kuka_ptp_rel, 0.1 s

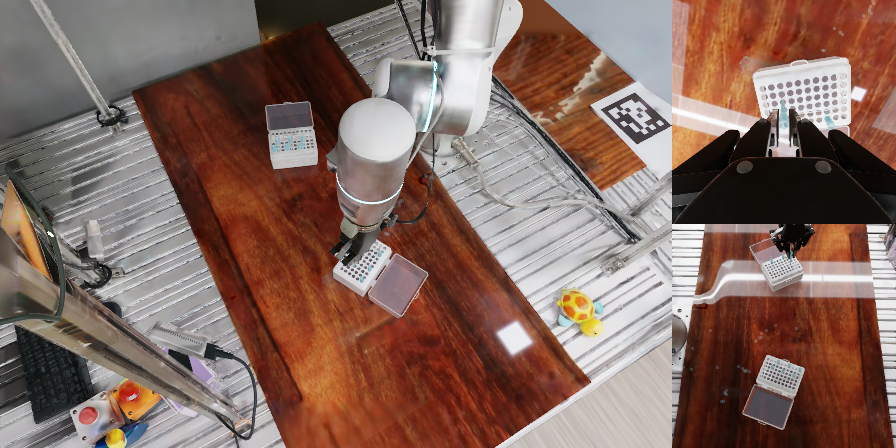R joints 4 -17 39 127 -16 49 127, 399 242 115, -1 -1 -100, -95 -31 1, 9. Camera 633 541 1001, -23 -39 -89, -88 48 2

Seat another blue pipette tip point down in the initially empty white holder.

PTP_REL {A1 -0.75, A2 1.41, A3 0.72, A4 -0.76, A5 1.51, A6 -1.87, A7 -1.04}
GRIP(0.5)
